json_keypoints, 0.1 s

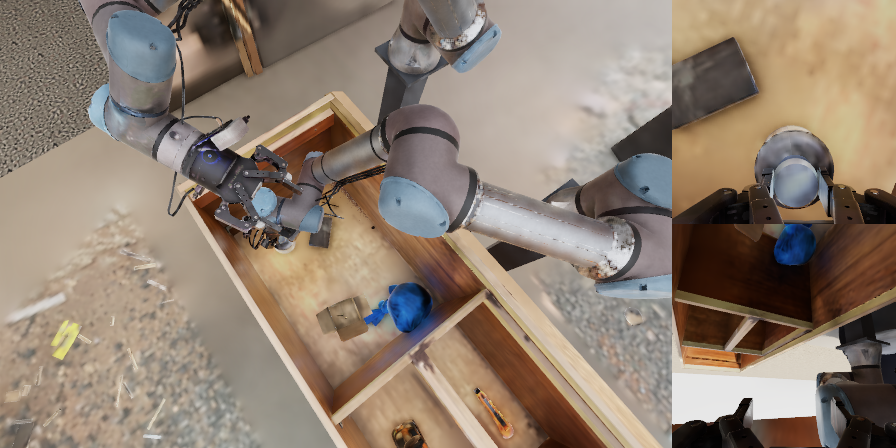R 576 -4 628, -47 82 -33, -87 -50 1, 72. L 601 -167 70, 1 0 -100, 92 39 1, 42. Camera 624 210 1145, -18 -27 -94, -83 56 0
{"right": {"points": [632.6, -102.1, 667.6, 615.3, 18.8, 627.8, 536.1, -27.0, 628.3]}, "left": {"points": [599.5, -166.7, 190.5, 629.0, -154.9, 70.7, 572.3, -179.2, 70.3]}}

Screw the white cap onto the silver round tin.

{"right": {"points": [633.7, -109.7, 657.3, 621.0, 15.0, 617.7, 529.1, -40.2, 618.3]}, "left": {"points": [599.2, -165.5, 194.7, 609.5, -161.2, 74.7, 590.0, -169.5, 74.6]}}
